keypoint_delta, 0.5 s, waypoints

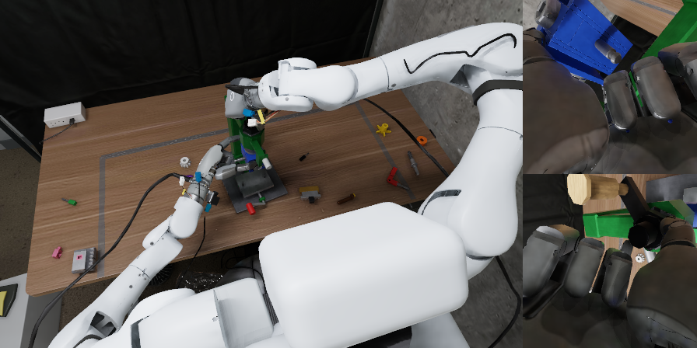R -28 644 580, 33 82 46, 81 0 -59, 40, tips -66 -137 234, -62 -189 234, -30 -144 134, -9 -147 131, 10 -154 122. L -40 786 572, 89 33 30, -32 2 95, 74, tips -70 127 225, -73 220 225, -30 153 127, -9 155 124, 10 161 115. Camera 993, 0 84 54, 100 0 0

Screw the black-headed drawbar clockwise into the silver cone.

R501501501496500503504500496t499501500i499499500 L500500500494500516506500483t500499500i500500500r500500500
